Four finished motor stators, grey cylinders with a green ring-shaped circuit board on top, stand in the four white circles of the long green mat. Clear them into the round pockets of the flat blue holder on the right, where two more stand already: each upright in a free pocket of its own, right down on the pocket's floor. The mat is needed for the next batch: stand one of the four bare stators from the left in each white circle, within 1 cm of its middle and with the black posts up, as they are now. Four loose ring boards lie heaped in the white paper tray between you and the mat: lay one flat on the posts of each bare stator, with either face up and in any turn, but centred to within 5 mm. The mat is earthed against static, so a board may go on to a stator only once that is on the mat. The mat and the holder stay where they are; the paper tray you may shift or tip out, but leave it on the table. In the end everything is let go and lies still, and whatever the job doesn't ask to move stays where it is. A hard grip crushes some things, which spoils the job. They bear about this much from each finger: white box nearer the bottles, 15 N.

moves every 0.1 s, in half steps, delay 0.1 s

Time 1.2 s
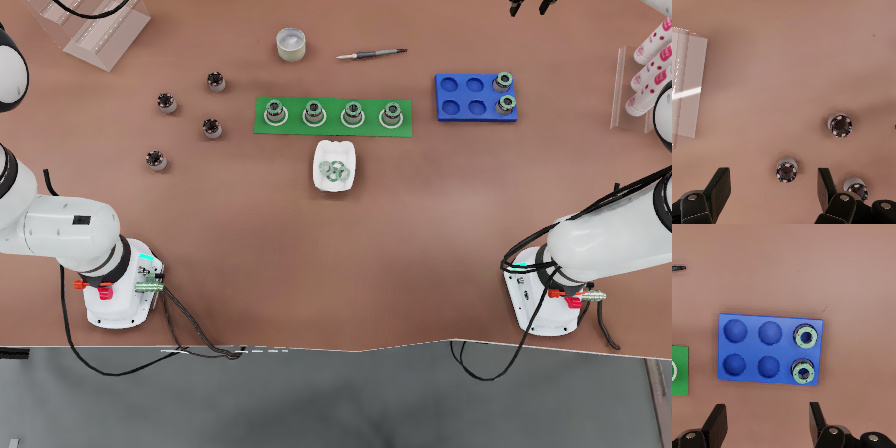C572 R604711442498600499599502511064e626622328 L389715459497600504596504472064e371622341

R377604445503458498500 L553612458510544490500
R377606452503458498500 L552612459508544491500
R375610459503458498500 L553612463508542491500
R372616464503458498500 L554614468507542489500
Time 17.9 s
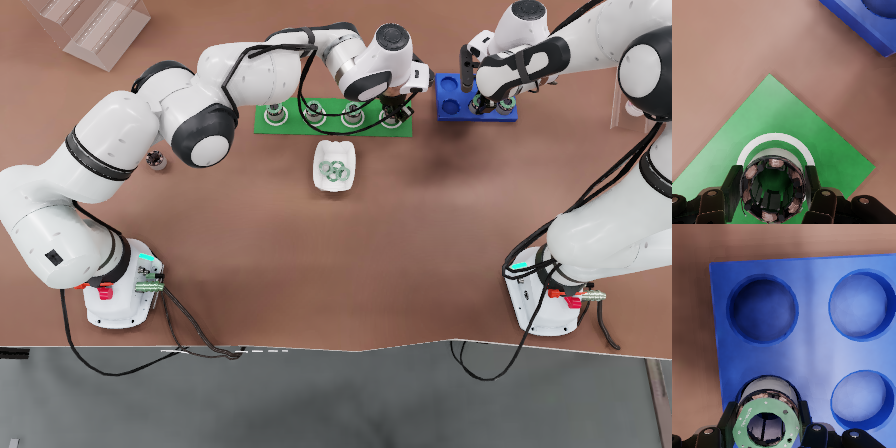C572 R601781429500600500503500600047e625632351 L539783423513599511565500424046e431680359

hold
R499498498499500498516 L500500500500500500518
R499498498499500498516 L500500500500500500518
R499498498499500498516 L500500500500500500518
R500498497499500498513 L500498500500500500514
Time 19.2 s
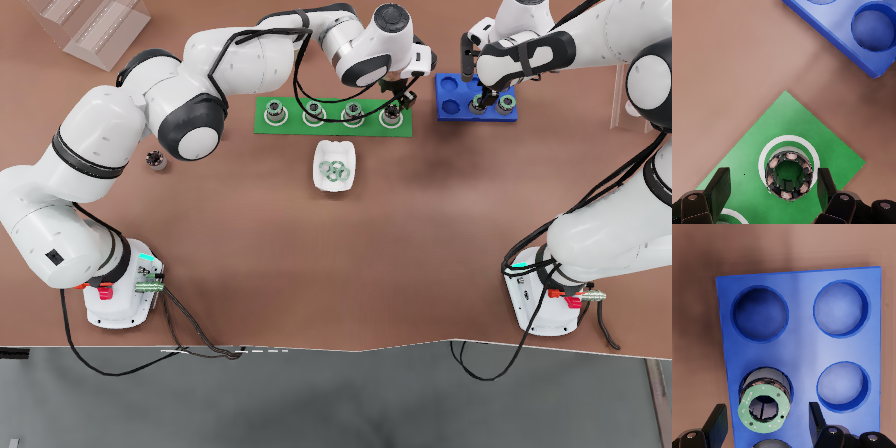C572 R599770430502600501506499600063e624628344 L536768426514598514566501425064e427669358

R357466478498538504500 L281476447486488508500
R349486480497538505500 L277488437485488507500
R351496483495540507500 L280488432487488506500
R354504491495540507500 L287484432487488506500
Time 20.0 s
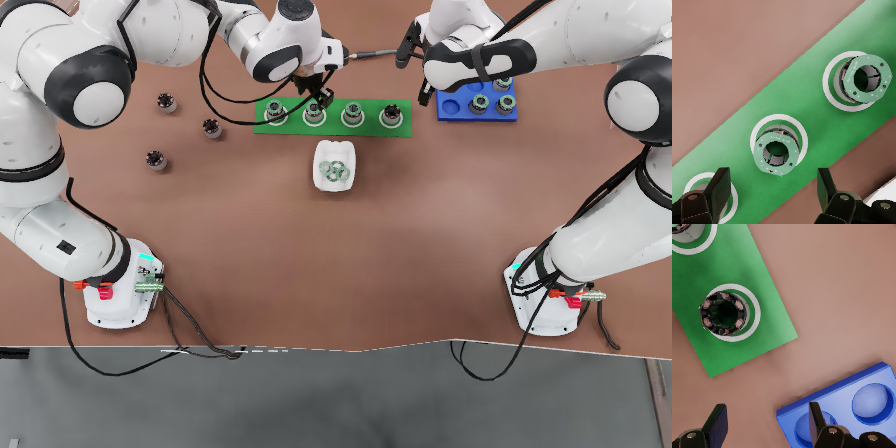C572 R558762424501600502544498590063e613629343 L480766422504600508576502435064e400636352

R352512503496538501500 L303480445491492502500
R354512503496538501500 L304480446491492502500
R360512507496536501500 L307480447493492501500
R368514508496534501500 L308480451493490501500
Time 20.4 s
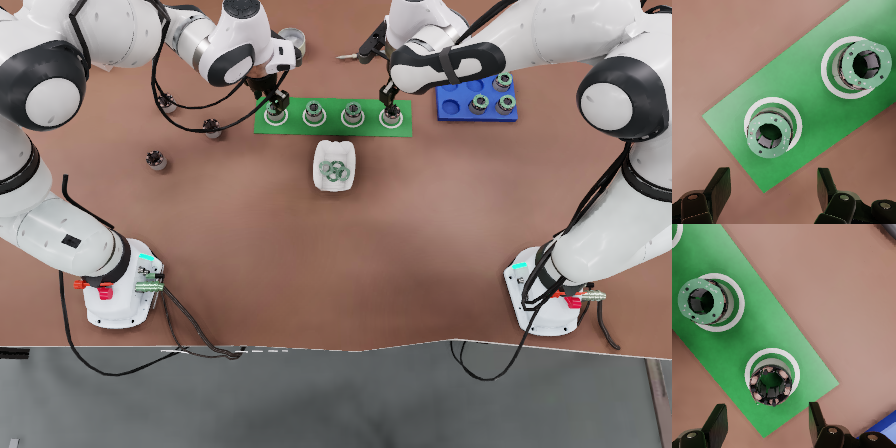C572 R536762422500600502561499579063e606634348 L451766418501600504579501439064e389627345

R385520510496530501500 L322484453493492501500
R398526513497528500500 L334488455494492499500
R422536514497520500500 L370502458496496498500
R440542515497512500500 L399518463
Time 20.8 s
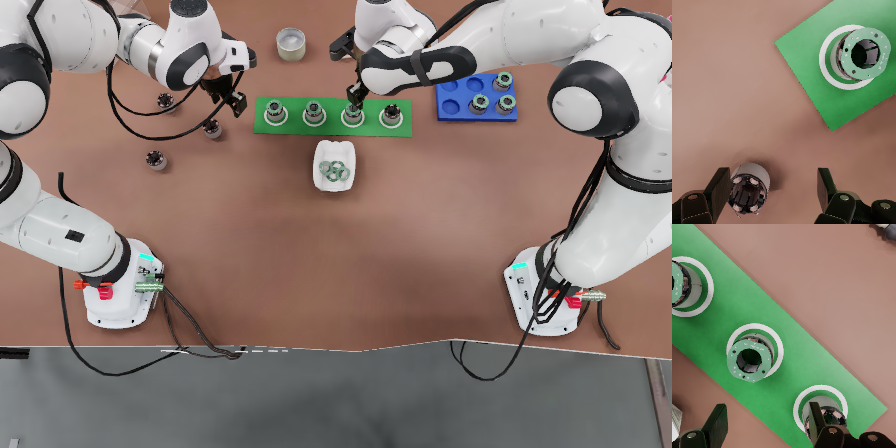C572 R519764421499600501573500568063e598640352 L424766415499600501583502444064e381622338

R460542514496506498500 L435524467
R473538514 L459526471
R483526514 L480514478
R487516513 L491506482
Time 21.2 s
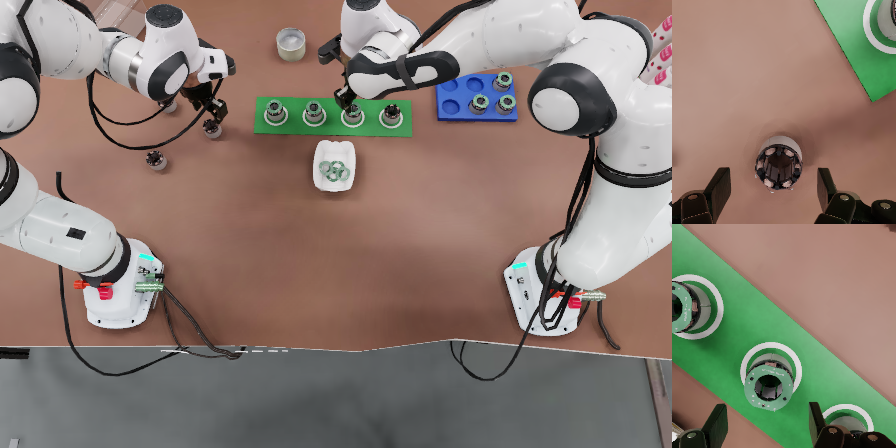C572 R513769421500600500576500566063e594645355 L414770412498600501584502445064e378621336

R490508510 L494500487
R495504509 L496498488
R495502507 L496498488
R495504507 L496498488
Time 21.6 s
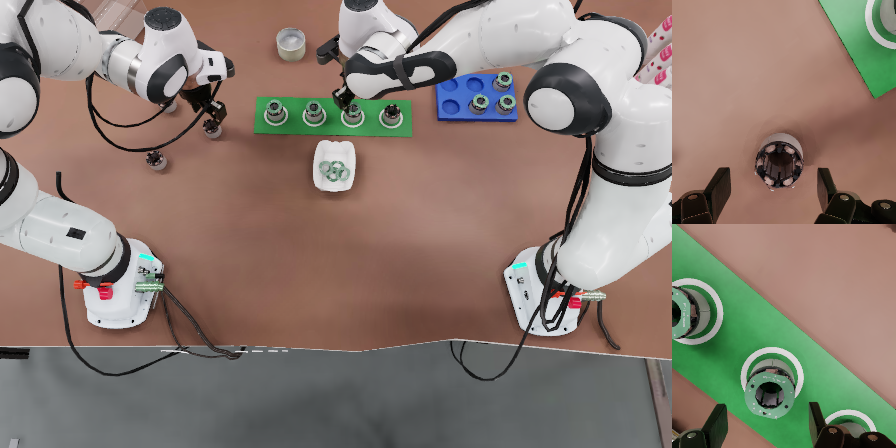C572 R512770422500600500576500565063e593646356 L413770412499600501583502445064e378621336

R495506507 L497498490
R497506505 L497496492
R497506502 L498496494
L499494496
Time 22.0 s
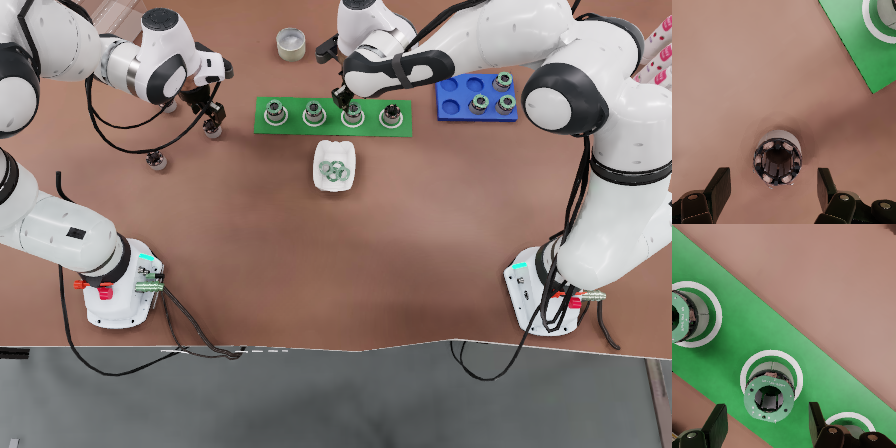C572 R512770423500600500576500565063e592647357 L413771411500600500583500444064e378621336

L500494497
L500492497
R502496499 L502494499
R502496499 L500496497
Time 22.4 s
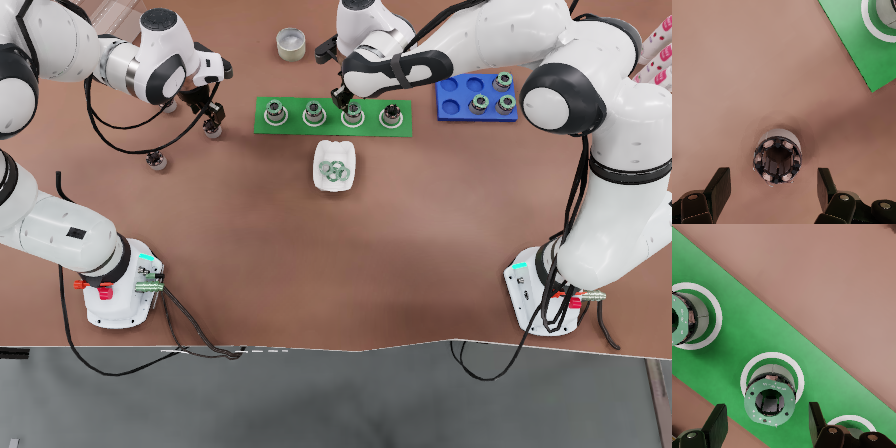C572 R511771423500600499576500565063e592648357 L413770411500600500583500444064e378621336

R503496500
R502496499
R502496499
R502498499
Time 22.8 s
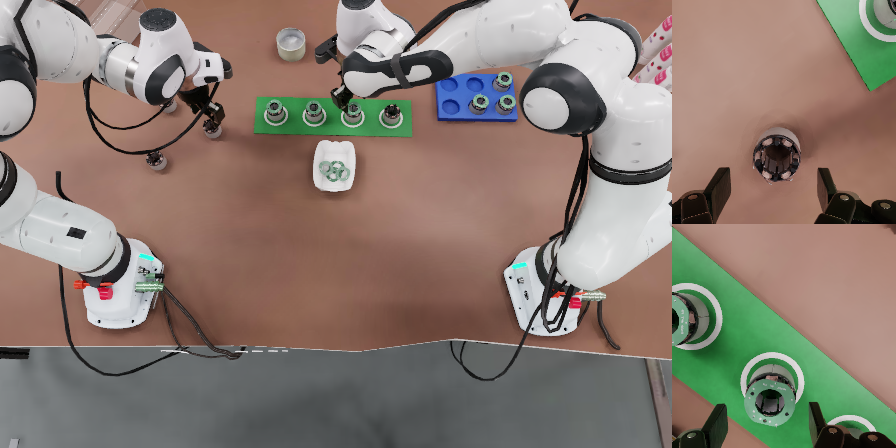C572 R511771423500600499576500565063e592648357 L413770410500600500583500444064e377621335

hold
R500514500 L501514502
R498532501 L502528503
R500548500 L502550503
R500562500 L504568505
R496560501 L504576505
R492554503 L502574506
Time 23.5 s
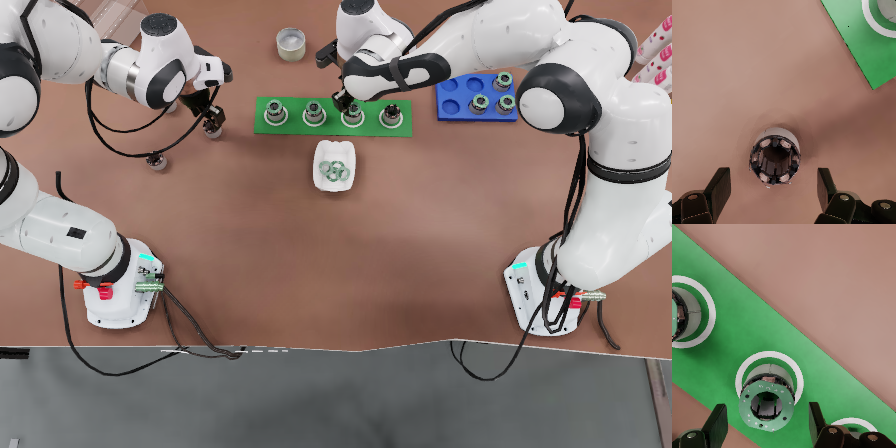C572 R512775422502600499575500566063e591650358 L413774410501600500583500444064e378622337

R492536503 L502562509
R491522505 L500550510
R492512506 L500534513
R491508507 L500524516
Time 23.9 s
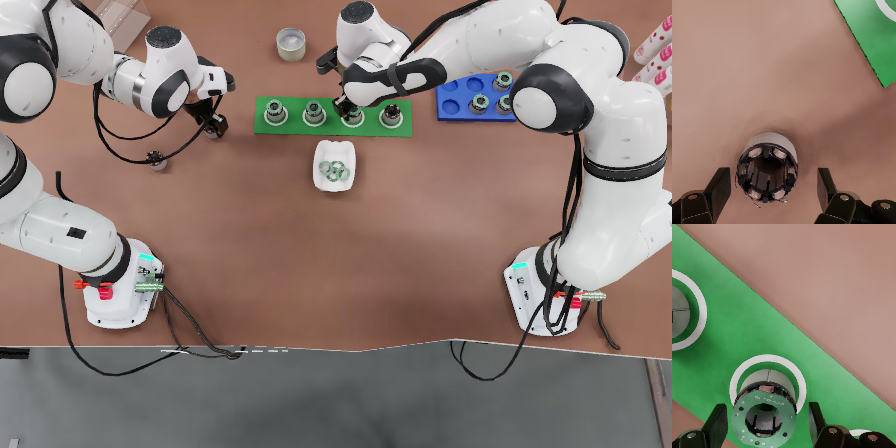C572 R513780422502600498575500566063e590652360 L413781408501600499583498444064e380624343

R491508507 L501516517
R491508507 L499514518
R492508503 L499514518
R494508502 L499514518
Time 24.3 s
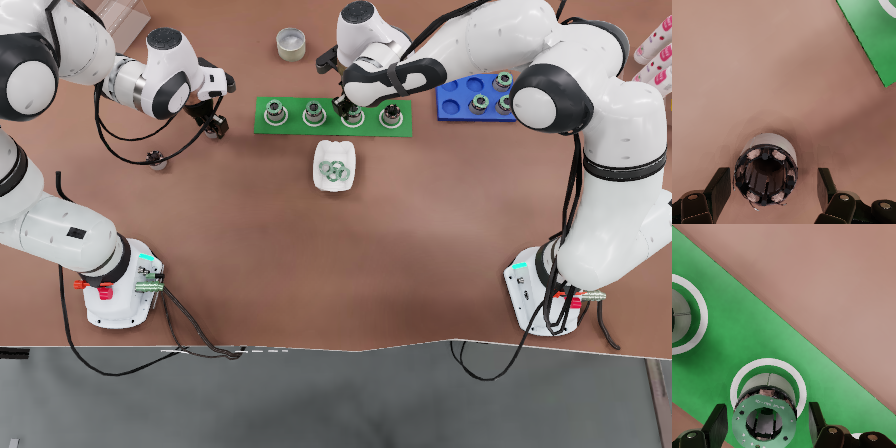C572 R512780423501600499575500566063e590652360 L413782408501600499583499444064e380625344

R497506500 L500514516
L502514512
L502510506
L504506502
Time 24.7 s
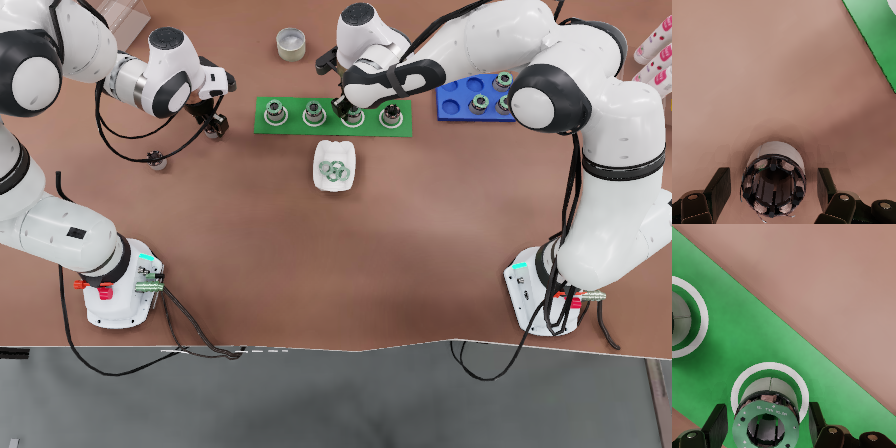C572 R511781423500600499575500566063e590653360 L413783410500600500583500444064e381626346

hold
L502496499
L500494497
L500494497
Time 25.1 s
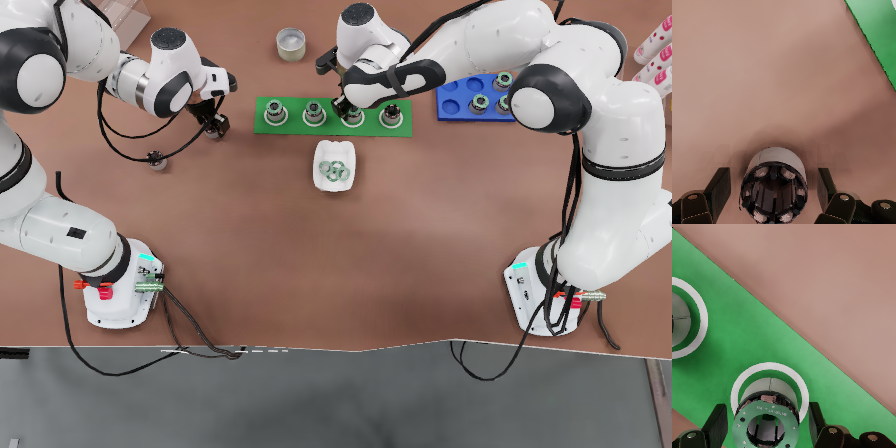C572 R511781423500600499576500566063e590653360 L413784411500600500583500444064e381626348

L502494496
L500494497
L500494497
L498494497
L498494497
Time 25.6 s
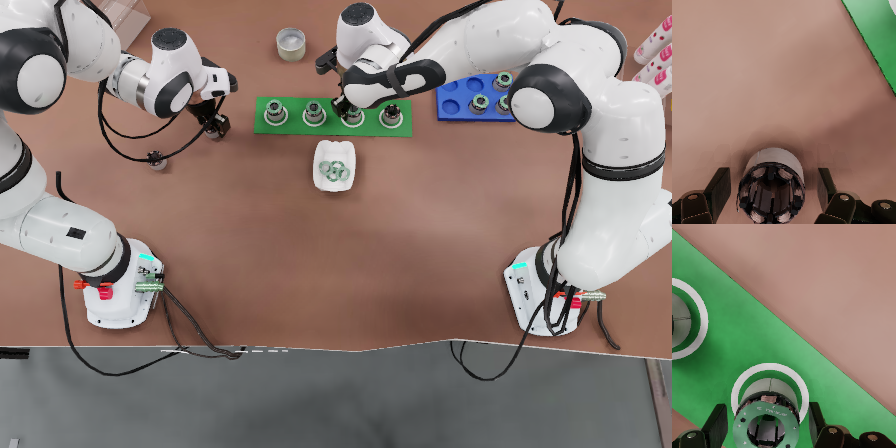C572 R511781423500600499576500565063e590653360 L413784411500600500583500444064e381626348

L498494497
L498496497
L499496496
L498498494
L497500492
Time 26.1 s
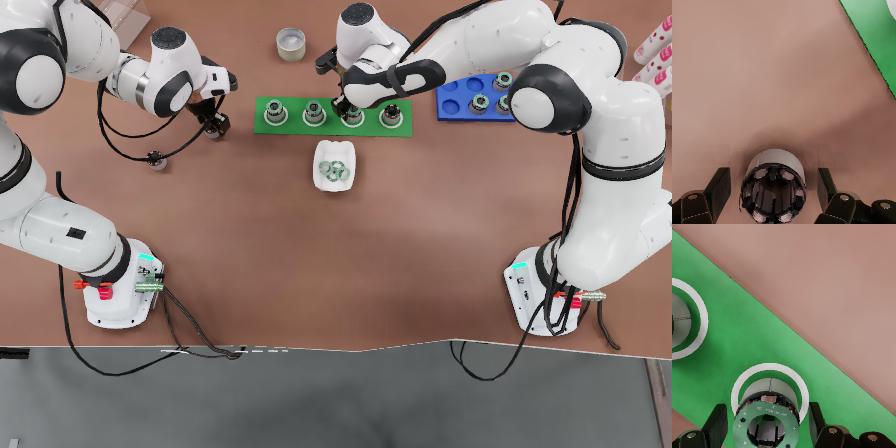C572 R511781423500600499576500565063e590653360 L413783411500600501583500444064e381626347

L497500492
L498500494
hold
hold
R502498499500500500460 L500500500498498501460
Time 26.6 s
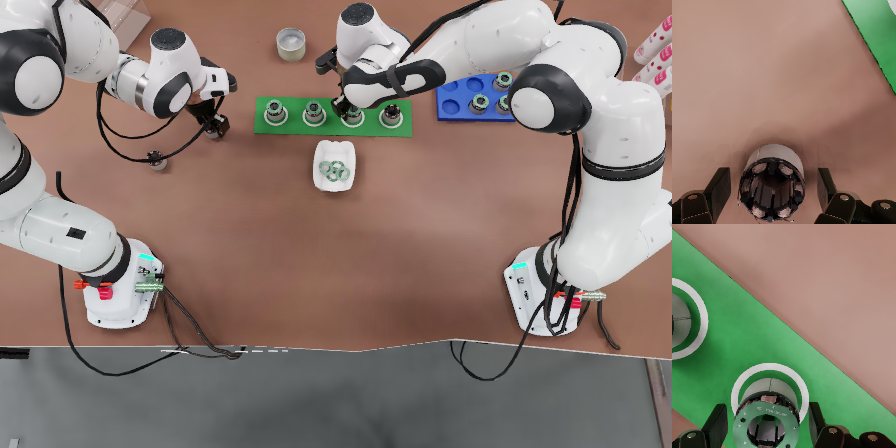C572 R511781423500600499576500565063e590653360 L413783410500600500583500444064e381626347

R500498500500500500460 L500500500498498501460
R500498500500500500460 L500500500498500501460
R502498499500500500460 L500500500500500500460
R503498500500500500460 L501498502500500500460
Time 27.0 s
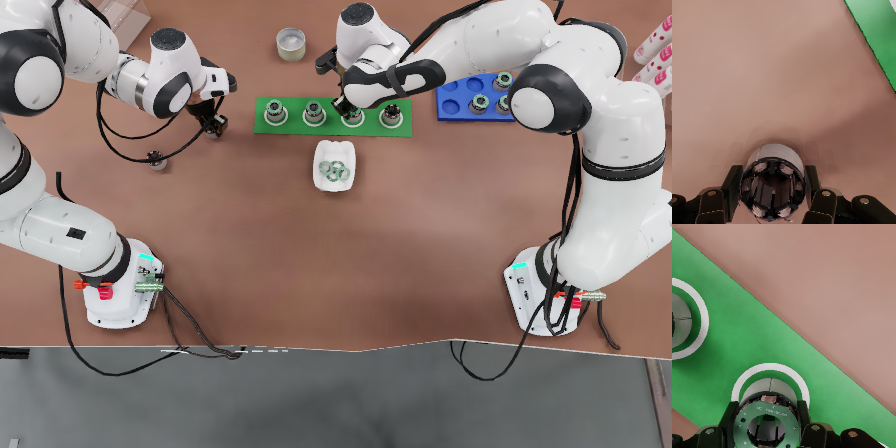C572 R511781423500600500576500565046e590653360 L413783410500600500583500444046e381626347

R503496500500500500460 L501498502500500500460
R503482500500500500460 L501482502500500500460
R503468500 L501466502
R503436500 L502430503
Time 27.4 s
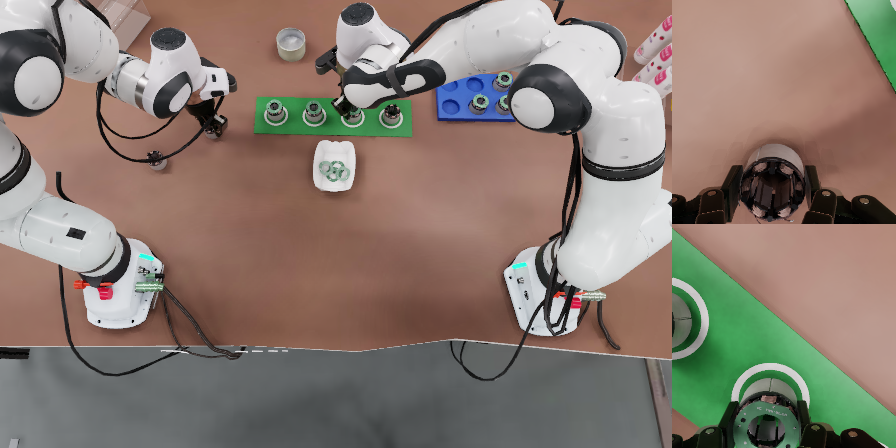C572 R511781423500600500576500565046e590652360 L413783410500600500583500444046e381625346

R502406499 L504398505
R529384505500488500490 L540380509
R555372508498478501490 L577374513
R601404517497464502490 L626408517
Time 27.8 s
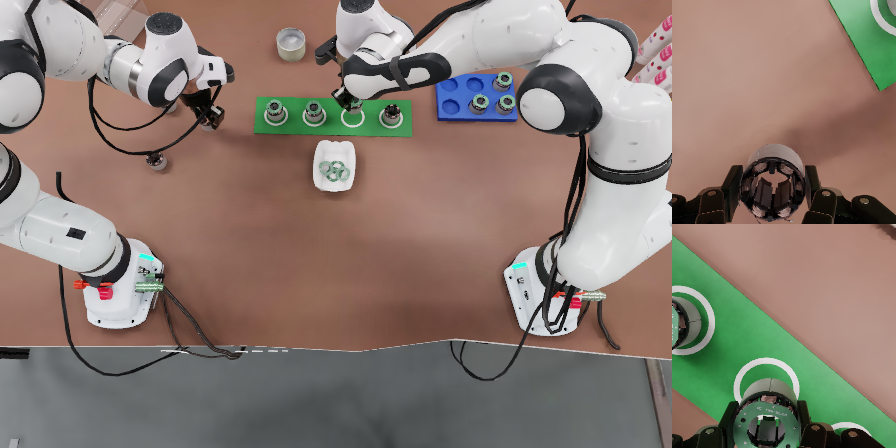C572 R512770425501600502575498567046e592648357 L414771410498600500583501444046e379622338

R640442522494456502490 L663448521
R665478522494452502490 L685486527
R673496518492452503490 L691510532
R665500517494450505490 L693524541
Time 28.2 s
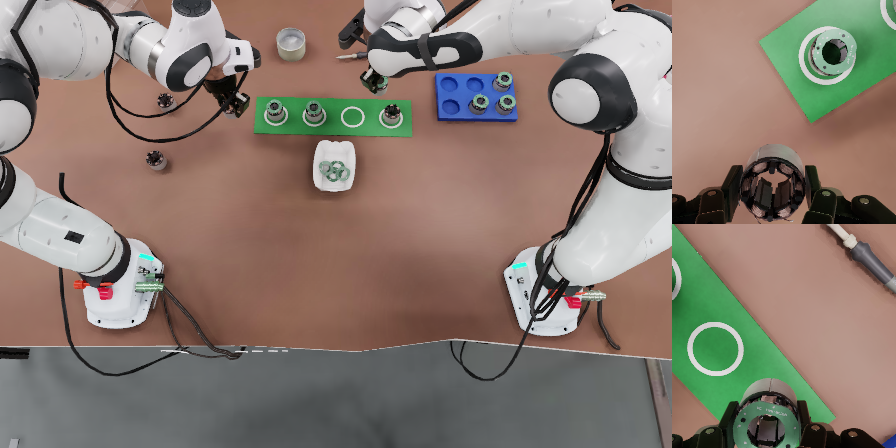C572 R531761432503600502560497580046e602640354 L434759411499600502583502444046e381621333

R656496516495450507490 L691528547
R651490516496450508490 L692528552
R648488515497450510490 L692526552
R647486518497450510490 L695524552
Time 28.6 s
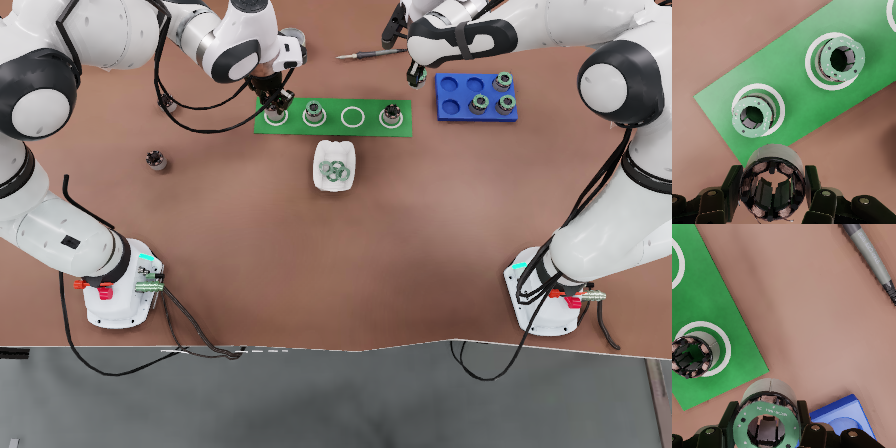C572 R557762438504600500539498592046e612636354 L461759414500600502583501444046e391627343

R647486518497450510490 L694522551
R643488519497454510490 L695522549
R640488522499460508490 L695524549
R625496518499472508490 L679542549
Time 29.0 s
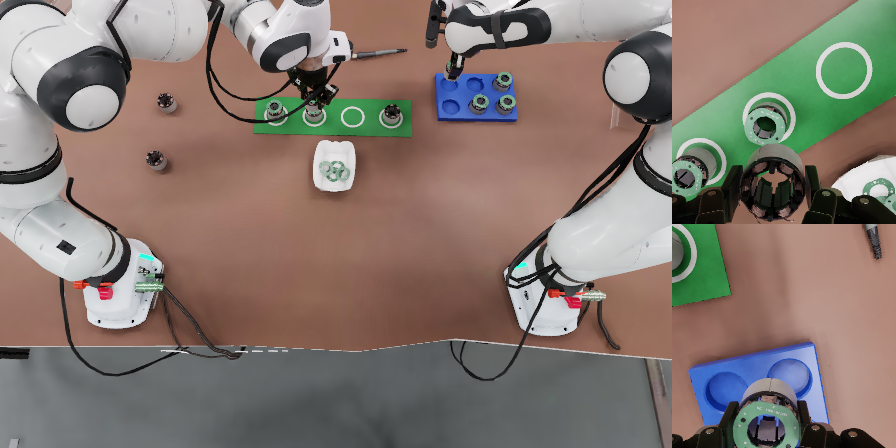C572 R582762444504600500516500599046e620633352 L487759417499600501583501444046e403637352

R611506517499484508490 L663560547
R575526507499492508490 L615588542
R542544502500494510490 L574606538
R512552498500494510490 L539604533
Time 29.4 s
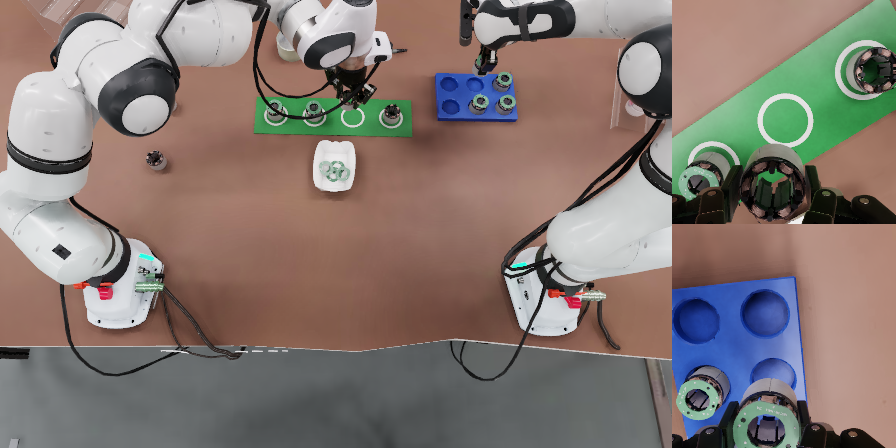C572 R600763448504600500509500600046e625633353 L508764420499600501583501444046e415651358

R495554497500494510490 L520590528
R489548499499496508490 L516566526
R491538502501496507490 L516550523
R494524505502496506490 L517534522
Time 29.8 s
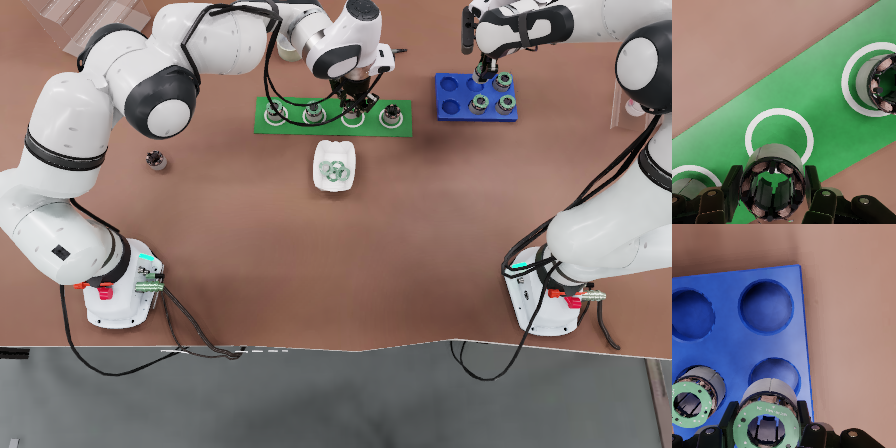C572 R601770447502600499508501600046e626634355 L510775421498600499583501444046e419659361

R497514505502496506490 L518526519
R497508505501496504490 L518522519
R498504504 L517522518
R497504502 L517524518
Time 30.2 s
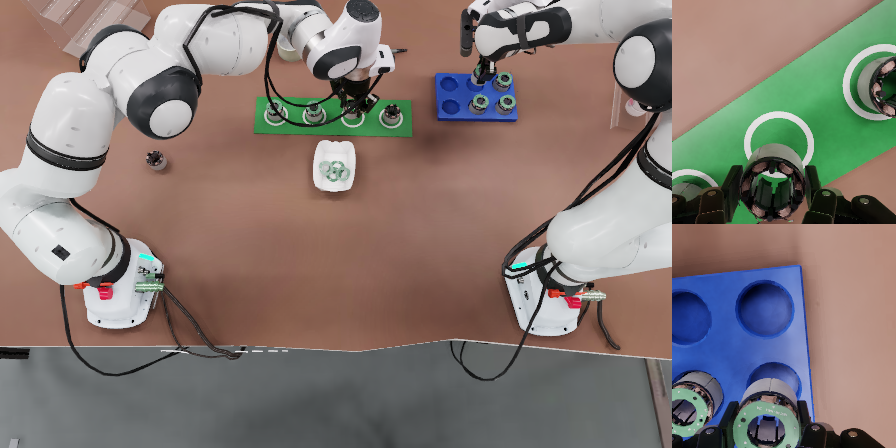C572 R601772447502600499508501600046e626635356 L510776422498600499583501444046e419660362

R497504502 L514524517
R497504502 L512524516
R497506502 L509518511
R497504500 L505510506
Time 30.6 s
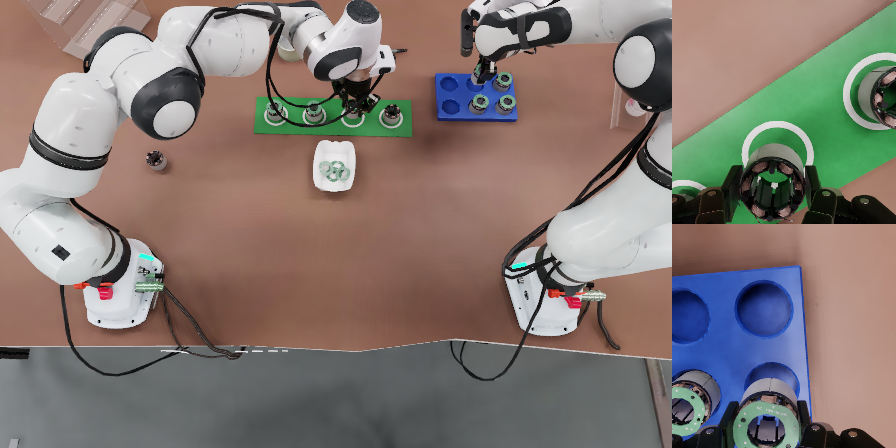C572 R601772448502600500506500600046e626635356 L511778423499600500583501444046e420662362

R496504498 L502500503
R496502498 L500494500
L499492498
L498494497
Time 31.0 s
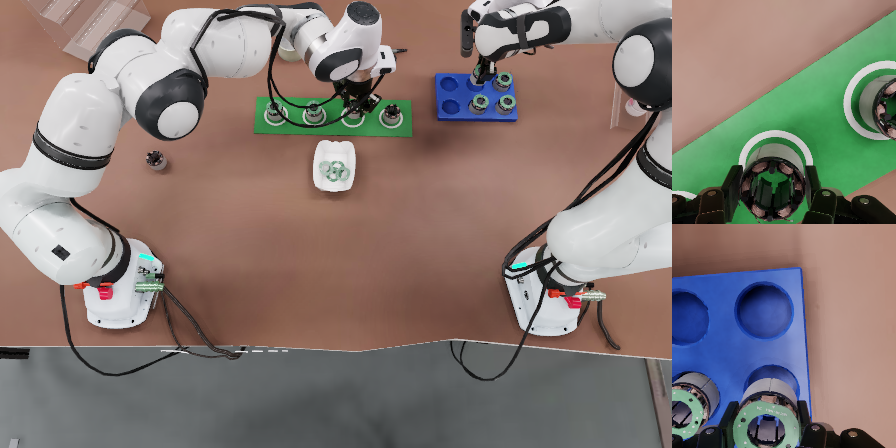C572 R601773448500600500506500600046e626636357 L512780424500600500583500445046e421664363

L496496495
L495496494
L495496494
L495496494
L495496494
L493496495
L493498498
L493498498
L492498496
L493500495
L495500497
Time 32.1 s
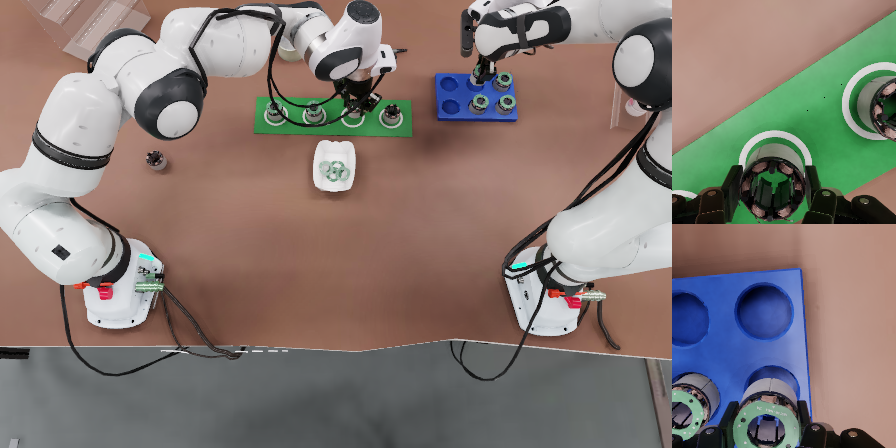C572 R601773448500600500506500600046e626636357 L512779424500600500583500445046e420664363

hold
hold
hold
hold
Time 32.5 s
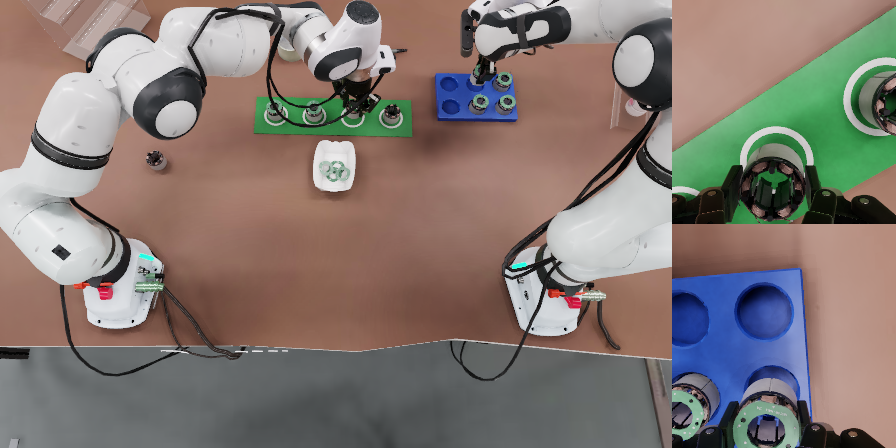C572 R601773448500600500506500600046e626636357 L512779424500600500583500445046e420663363

R500500503 L502508499
R499500506 L500514497
R499502506 L500520497
R499506506 L500522497
R499510506 L503520500
R499512506 L505520503
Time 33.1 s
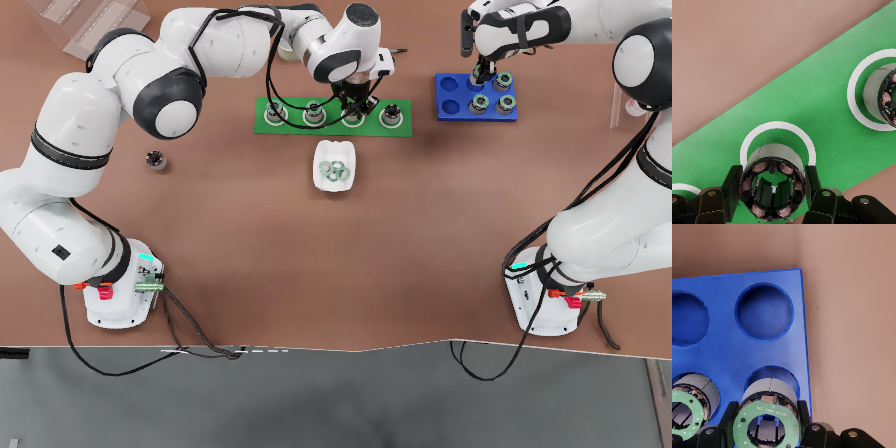C572 R601773448500600500506500600046e626636357 L510781422499600499583501444046e420663363

R499514506 L508516507
R499516506 L511514507
R499518506 L512512508
R501518507 L513510510
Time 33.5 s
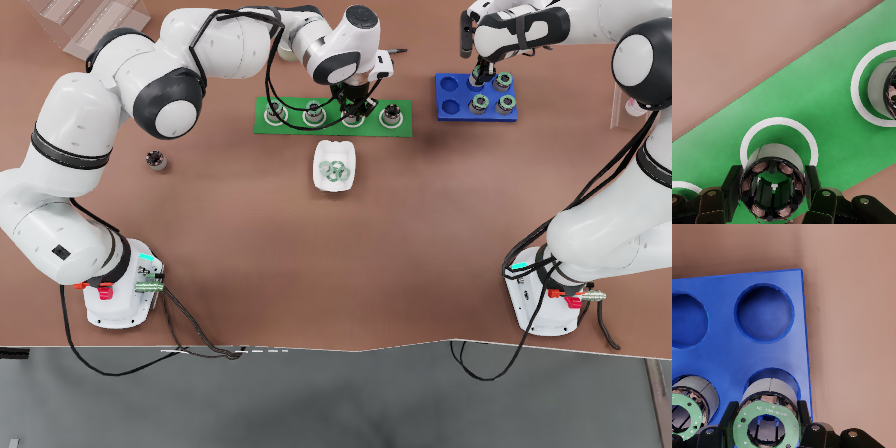C572 R600774448500600500506500600046e626636357 L510781422498600499583501444046e420663363

R502516506 L513510510
R502516506 L513510510
R503516508 L511512507
R503516508 L508512507
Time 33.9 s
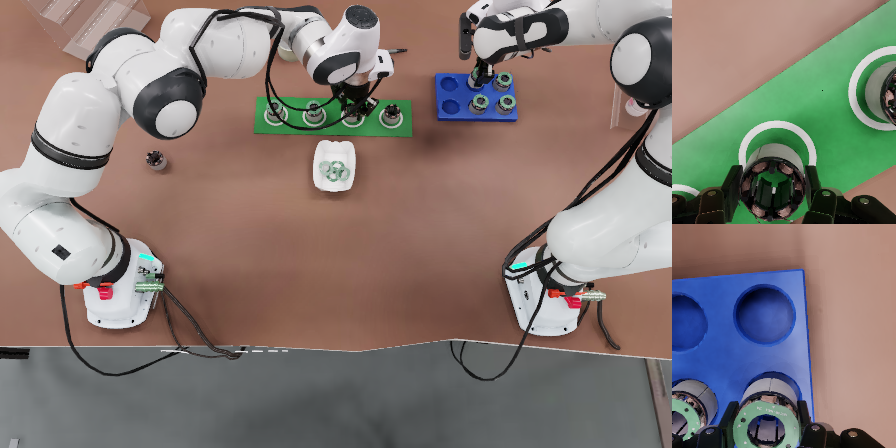C572 R600776448499600499506501600046e626637358 L511781422499600500583500444046e420663363

R503516508 L504508505
R505516506 L502504503
R506514508 L501498504
R506510508 L501498504
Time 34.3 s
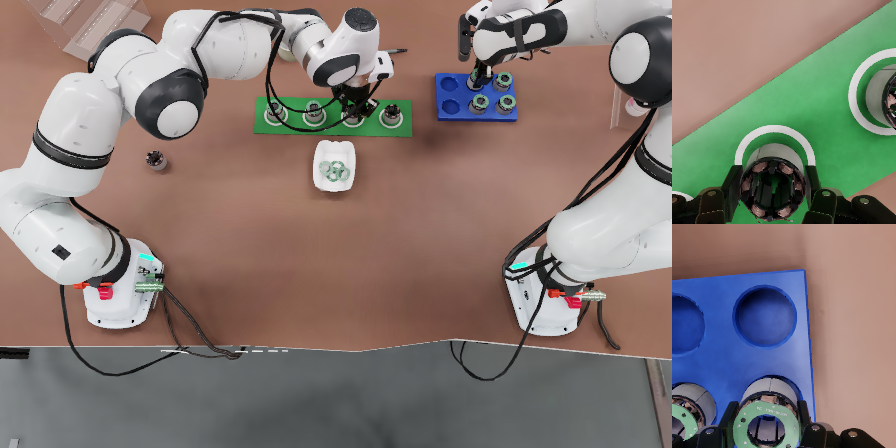C572 R600777447499600499506501600046e626637359 L511783422500600500583500444046e420664363

R506508508 L501498504
R506508508 L502498503
R506508508 L502498503
R506508508 L504498502
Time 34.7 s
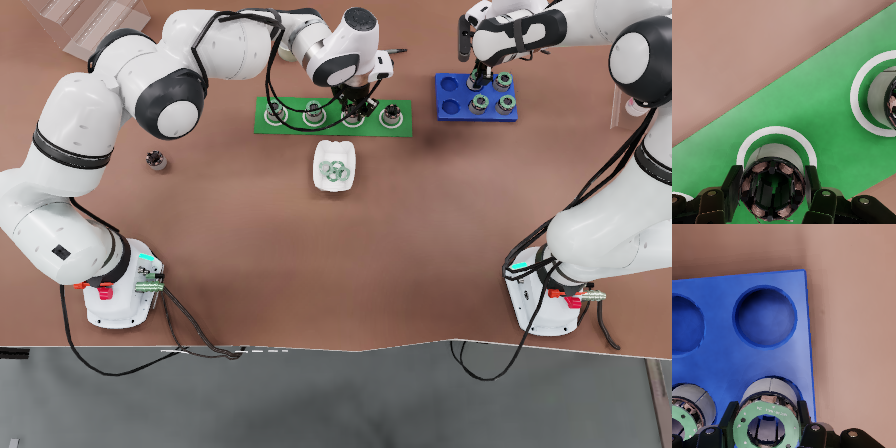C572 R600777447499600499506501600046e626637359 L511783423500600500583500445046e420664363

R506508508
R506508508
R506508508
R506508508
R506508508
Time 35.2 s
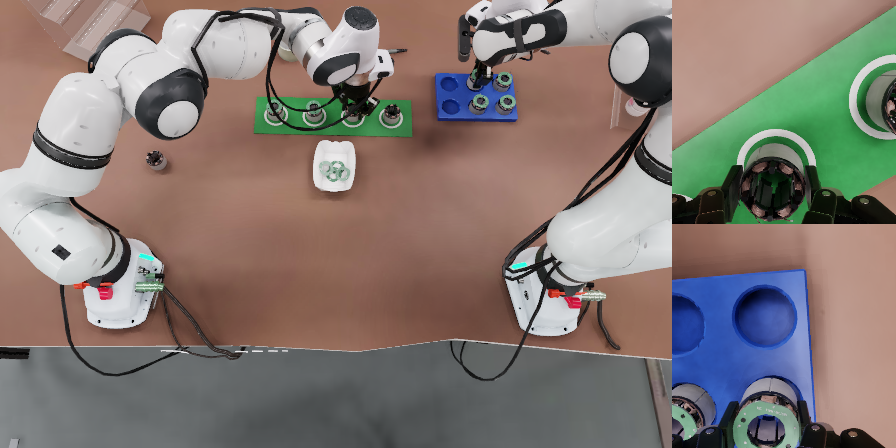C572 R600777447499600499506501600046e626638359 L511783423500600500583500445046e420664364

R505506506
R497502502
R493492501
R493484501
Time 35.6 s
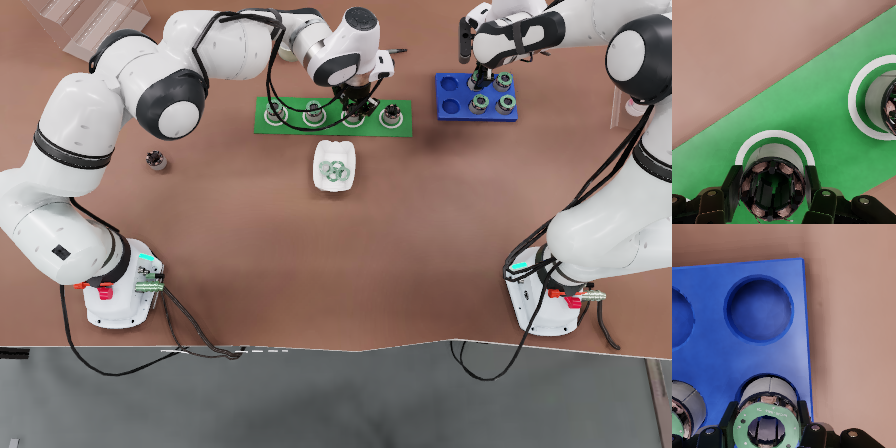C572 R601780449500600499506501600046e626639361 L512783423500600500583500445046e421665364

R494484499
R496484498
R496484498
R496488498
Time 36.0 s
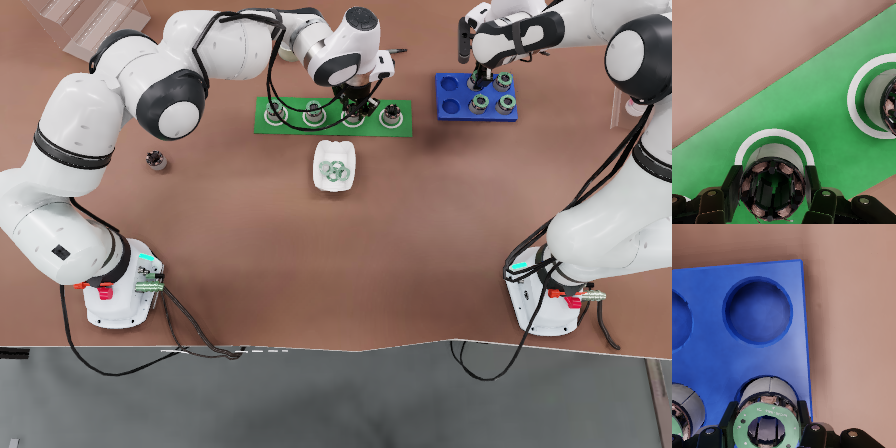C572 R601780449500600499506501600046e626639361 L512783423500600500583500445046e421665363

R496494495
R498498494
R498502494
R498506494
R499508493
R499508493
R499508493
R499508493
R499508493
R499508493
R499506493
R499506493
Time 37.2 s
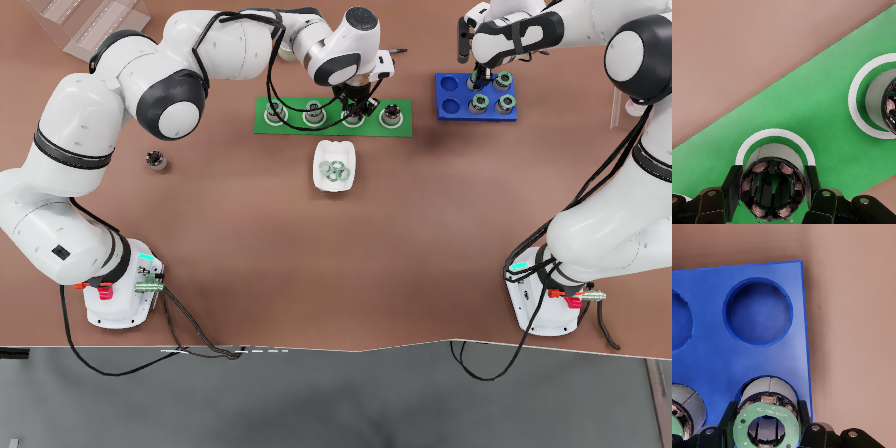C572 R601780449500600500506500600046e626639361 L511783423500600500583500445046e421665363

R501506494
R501504494
R502502496
hold
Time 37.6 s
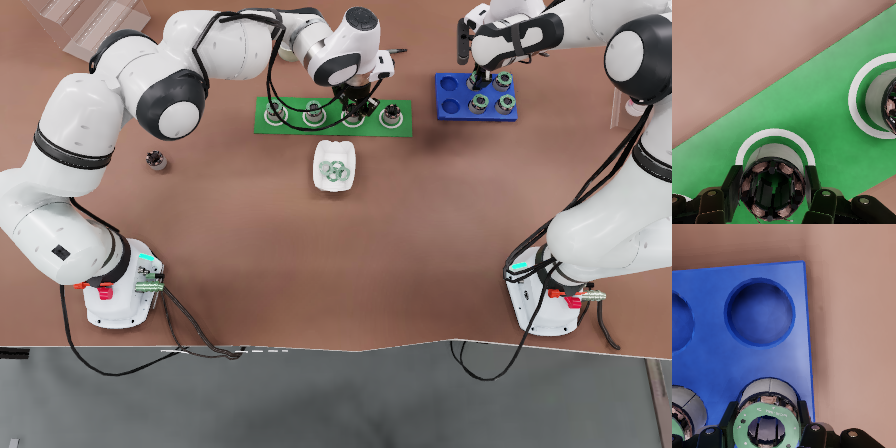C572 R601781448500600500506500600046e626639361 L511783423500600500583500445046e421665363

hold
hold
R500500497500500500518 L499498498500500500518
R500500497500500500518 L499498498500500500518
R500500497500500500518 L499498498500500500518
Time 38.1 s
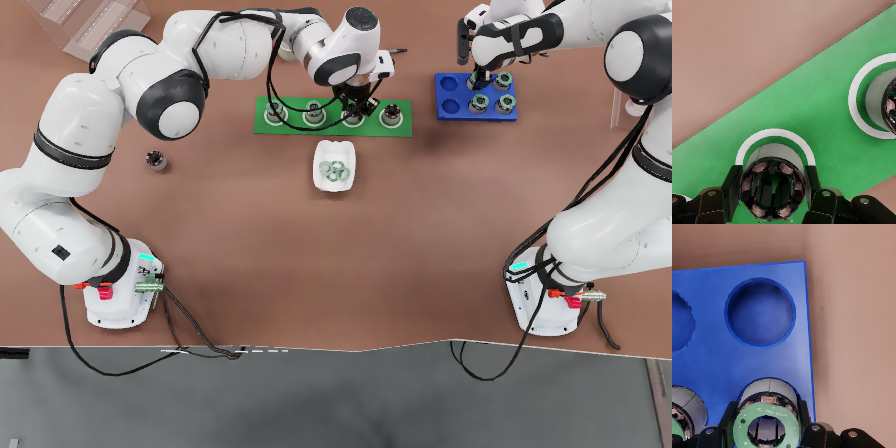C572 R601781448500600500506500600048e626639361 L511783423500600500583500445048e421665363

R502498499500500500514 L499498498500500500515
R502484499 L498482497
R502468499 L496466498
R496434498 L490428497
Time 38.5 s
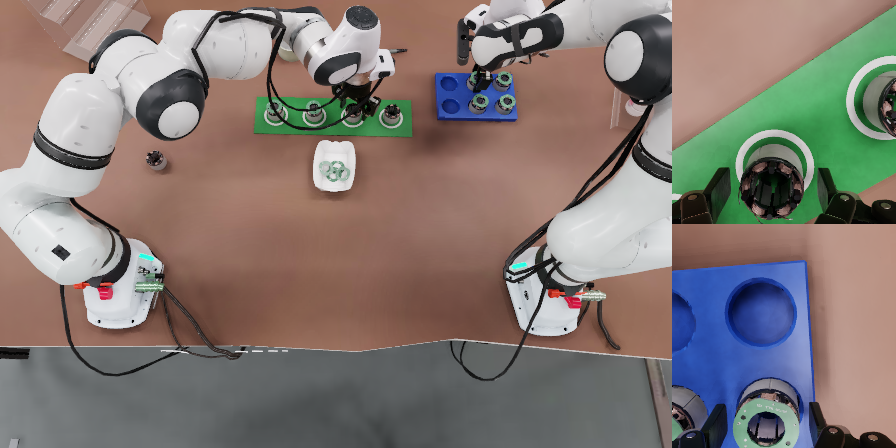C572 R601781448500600500506500600064e626639361 L512782423500600500583500445064e420664363

R492404493 L485398497
R449398481497508500500 L436396497498496501500
R407402469497516502500 L387408496497492500500
R364434460495526504500 L336446493494486499500
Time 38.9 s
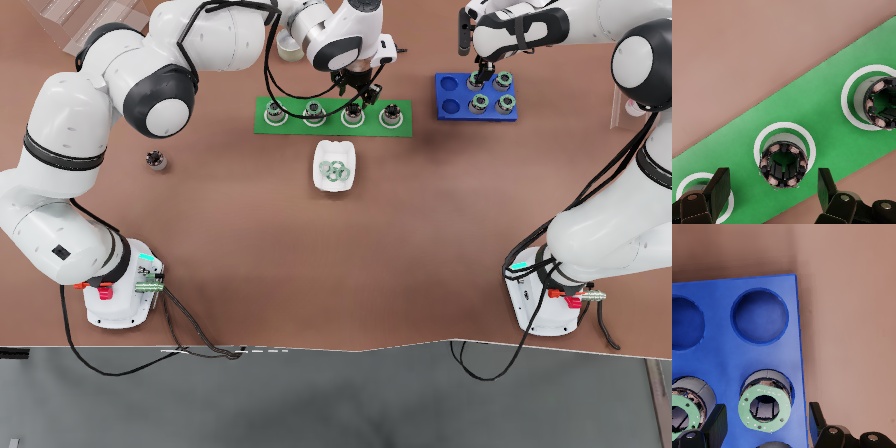C572 R598770449502600502507498600064e625635356 L509768426499600503584502445064e417657361

R337464453495530504500 L301478487493482498500
R329488455494534505500 L291498485493482495500
R328498458494536505500 L290508480495482494500
R332500465494536505500 L295506477497482492500
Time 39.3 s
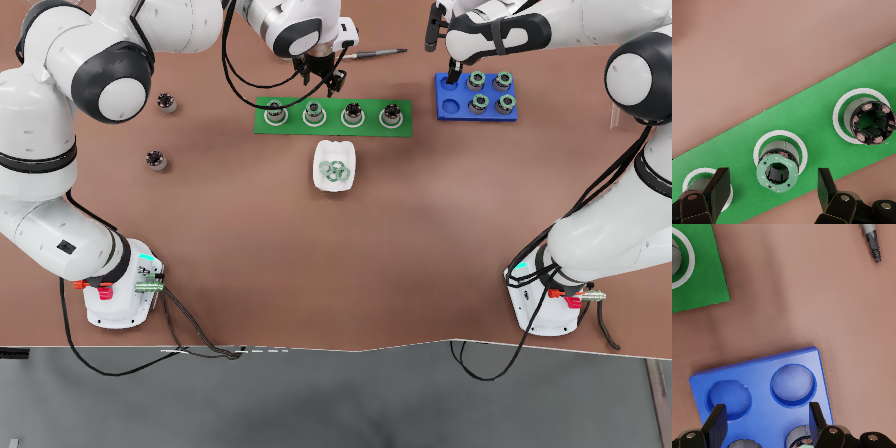C572 R575763442502600503522497597064e618633351 L483763429497600501588503453064e404642358

R331504474492536503500 L302502476498482494500
R329508478492536503500 L306498478499482493500
R327512482492536503500 L310496480499482493500
R325516483492536503500 L313496483501482492500
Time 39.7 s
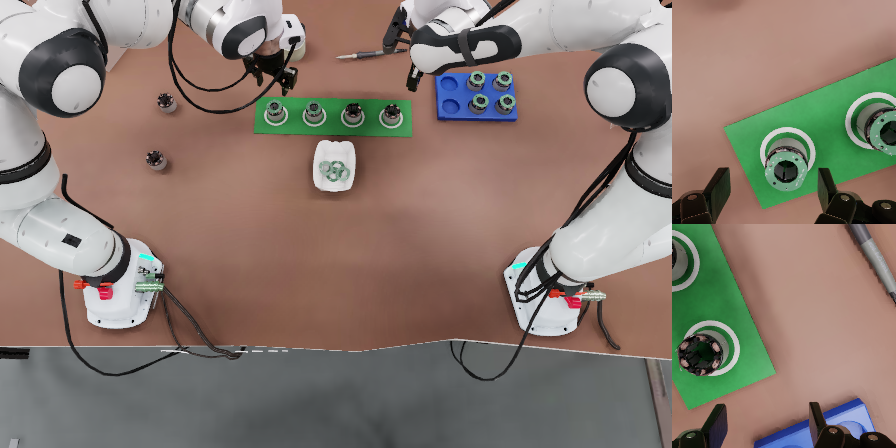C572 R550762435501600503540497592064e610635351 L453764430496600500592503461064e392632353

R325516483492536503500 L312498486502482493500
R327516484493536501500 L315498486502482493500
R325514486493536501500 L316498488502482493500
R326514487494536499500 L319496488502482493500
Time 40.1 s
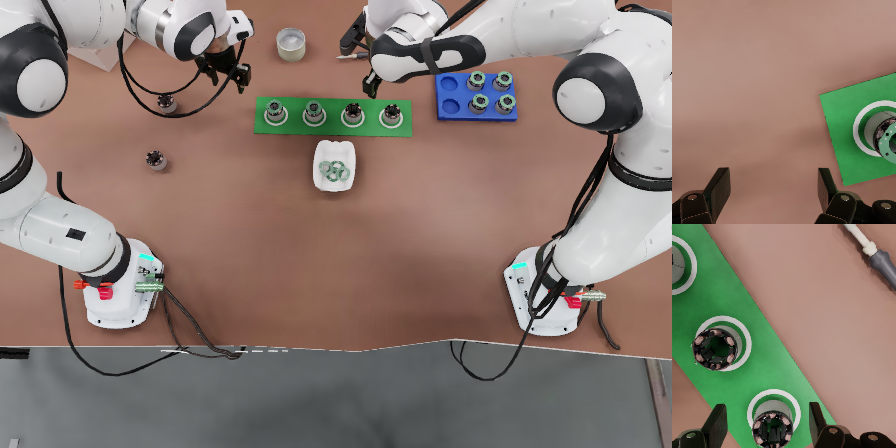C572 R524762429500600502556498583064e600641354 L424764430497600499596503471064e382626347

R329516490494534499500 L322496491502480493500
R343520495496532498500 L333500492502482493500
R355526498496530498500 L346504492504484492500
R383538504496522498500 L380520493505488493500
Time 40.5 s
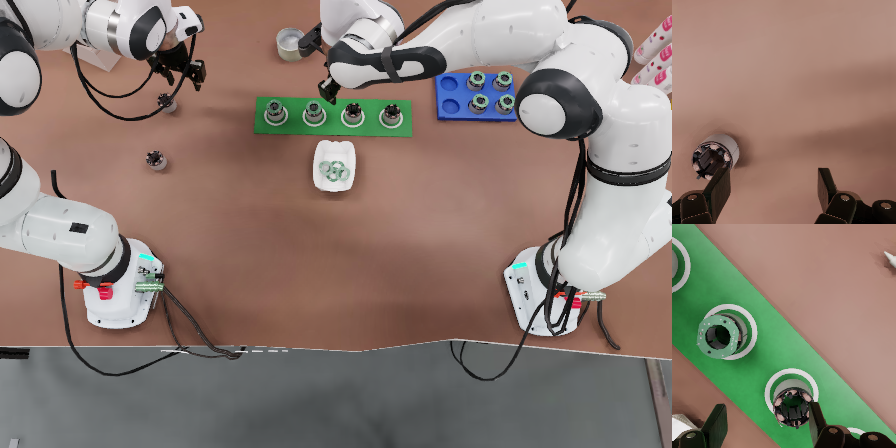C572 R500762423500600501570499572064e588650356 L395763431497600498598503480064e375623342

R407548508496514498500 L407534492505492493500
R437552514496508498500 L445540492503496495500
R458552518 L469544494503498495500
R478538520 L490536497503500495500
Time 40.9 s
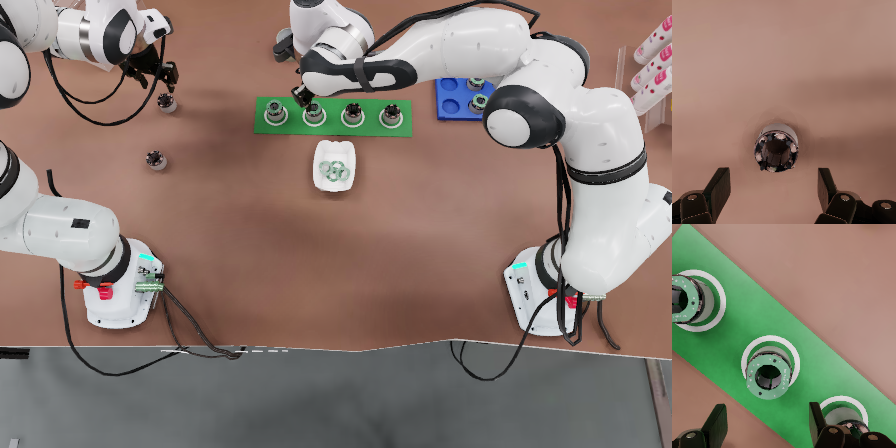C572 R486767421500600501575500566064e580659357 L379766430497600499599502485064e371623342

R488524520 L500528500503500495500
R495512517 L501520502503500495500
R496506514 L501514502503500495500
R497506512 L501512502503500495500
